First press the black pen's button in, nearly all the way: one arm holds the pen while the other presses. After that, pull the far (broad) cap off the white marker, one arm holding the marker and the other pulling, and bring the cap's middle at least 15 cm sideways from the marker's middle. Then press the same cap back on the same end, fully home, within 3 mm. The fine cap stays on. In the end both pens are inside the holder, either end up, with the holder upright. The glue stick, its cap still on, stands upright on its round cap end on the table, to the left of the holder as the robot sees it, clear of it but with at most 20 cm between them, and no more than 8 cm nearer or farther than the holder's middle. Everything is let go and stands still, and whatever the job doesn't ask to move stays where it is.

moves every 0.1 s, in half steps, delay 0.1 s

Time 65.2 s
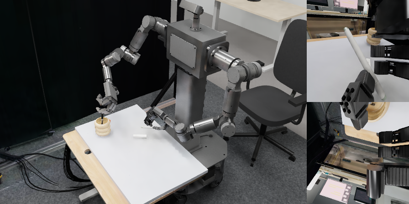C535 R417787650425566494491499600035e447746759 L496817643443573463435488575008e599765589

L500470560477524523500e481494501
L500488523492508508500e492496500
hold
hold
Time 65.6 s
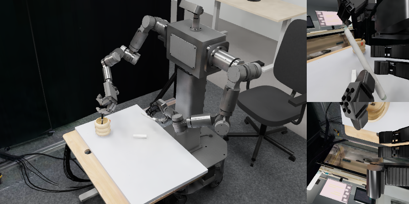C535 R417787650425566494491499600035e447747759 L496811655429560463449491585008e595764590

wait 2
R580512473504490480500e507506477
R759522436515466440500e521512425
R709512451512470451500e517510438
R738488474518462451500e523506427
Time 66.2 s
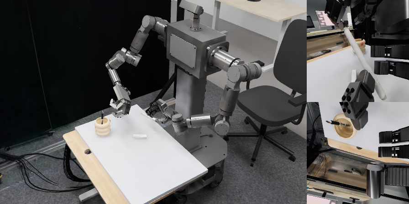C535 R446790644444582490477496597036e449748752 L496811655429560463448491585008e595764590

R748480491524460451500e526502424
R642480497513476477500e517500455
R523494498
hold
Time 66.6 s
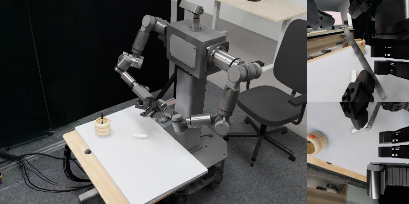C535 R481787642467594491457493590036e453748741 L496811654429560463448491585008e595764590

hold
hold
R501510502e503504503
R504528507e507512510
R504530509e509512511
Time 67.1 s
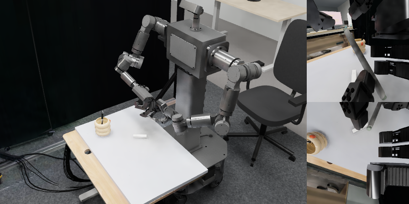C535 R481789642466594491458493590036e453749741 L496811654429560463448491585008e595764590

R500516506e505506505
R499504502
hold
hold
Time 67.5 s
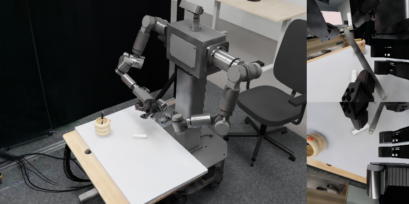C535 R481792643466594491457493590036e454750742 L496811654429560463448491585008e595764590

hold
R502514499e504504499
R504540499e514512502
R508544502e516514502
R506522502e510508501
R502506501
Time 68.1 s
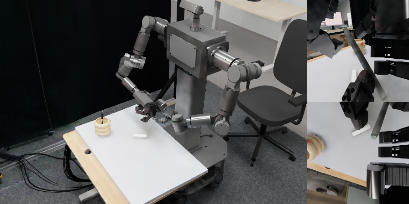C535 R482799643466594492458492590036e456752743 L496811654429560463448491585008e595764590

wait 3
R500498500e498500499
R501494498e499498498
R501492498e499498498
R501496498e498498499
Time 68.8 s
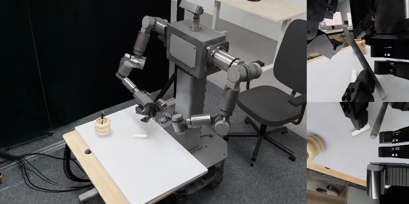C535 R482799643466594492458493590036e456752743 L496811654429560463448491585008e595764590

hold
hold
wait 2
R500498500500500500471
R500500500500500500471
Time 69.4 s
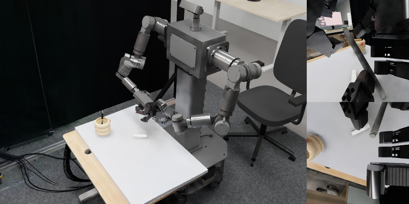C535 R482798643466594492458493590021e456752743 L496811654429560463448491585008e595764590

R500500500500500500506
R499500502500500500505
hold
hold
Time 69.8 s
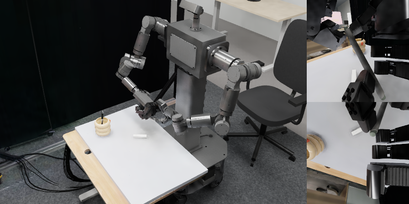C535 R482798643466594492458493590008e456752743 L496811654429560463448491585008e595764590

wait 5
L498500499500500500513
L499502498500500500513
L499502498500502500505
L499504498
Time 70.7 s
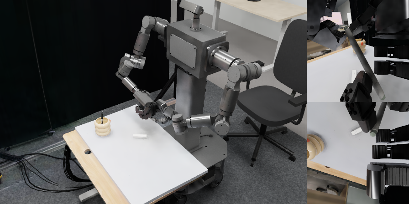C535 R482798643466594491458493590008e456752743 L496811654429560463449491585017e595764590

L497504497
L496504499
L496502499
hold
